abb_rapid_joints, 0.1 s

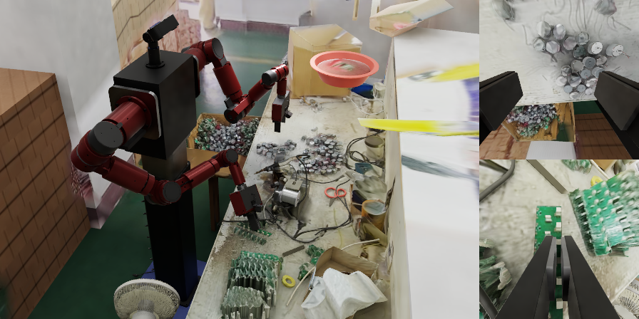R joints 137 -114 24 52 -6 -101 -118, 468 -189 57, 51 -40 -76, -13 -91 39, 4. L joints -114 -89 107 -117 -10 140 -24, 373 443 127, 0 3 -100, 2 -100 -3, 78. Camera 877 -1470 1276, -29 77 -56, 94 35 0
T_ROB_R: MoveAbsJ [136.6,-114.0,23.8,52.0,-6.3,-101.0,-118.5], vmax, fine, tool0;
T_ROB_R: g_MoveTo 4.4;
T_ROB_L: MoveAbsJ [-114.1,-88.7,107.1,-117.2,-10.0,139.9,-23.7], vmax, fine, tool0;
T_ROB_L: g_MoveTo 77.7;

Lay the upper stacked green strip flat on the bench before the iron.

T_ROB_R: MoveAbsJ [134.9,-108.9,22.2,60.4,-6.0,-97.8,-122.2], vmax, fine, tool0;
T_ROB_R: g_MoveTo 0.0;
